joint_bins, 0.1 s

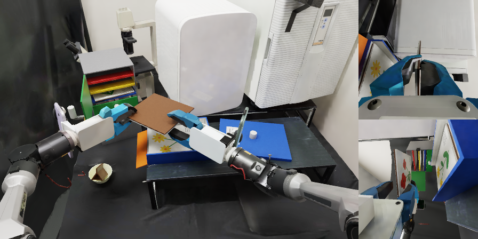R joints 20 69 -27 -36 -45 -104, 355 -14 288, 75 66 2, 0 3 -100, 44. L joints 15 82 -61 90 -56 -32, 428 100 287, 72 -70 -5, 4 -3 100, 5. Camera -219 32 744, 79 -9 -61, -12 -99 -1

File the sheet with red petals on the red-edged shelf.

128 128 128 129 127 127 0 128 128 128 128 128 128 0
